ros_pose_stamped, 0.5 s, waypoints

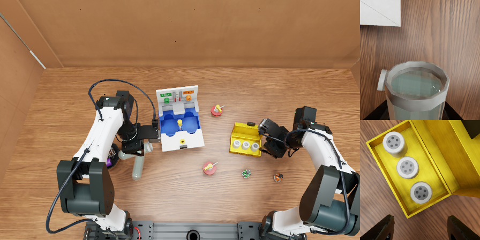R 310 -276 93, 25 33 -91, 78 -62 -1, 50. L 267 198 143, -16 -25 -95, -97 -14 20, 39. Camera -18 47 923, 46 1 -89, 1 -100 -1
right_pose: {position: {x: 0.3096, y: -0.2756, z: 0.0928}, orientation: {x: -0.882, y: -0.423, z: -0.185, w: 0.096}}
right_gripper: {position: 0.0505}
left_pose: {position: {x: 0.2668, y: 0.1982, z: 0.1425}, orientation: {x: 0.755, y: -0.638, z: 0.018, w: 0.150}}
left_gripper: {position: 0.0387}

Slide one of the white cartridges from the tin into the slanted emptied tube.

right_pose: {position: {x: 0.3089, y: -0.2749, z: 0.0939}, orientation: {x: -0.882, y: -0.423, z: -0.186, w: 0.093}}
right_gripper: {position: 0.0494}
left_pose: {position: {x: 0.2771, y: 0.0945, z: 0.1451}, orientation: {x: 0.696, y: -0.651, z: 0.087, w: 0.291}}
left_gripper: {position: 0.0287}
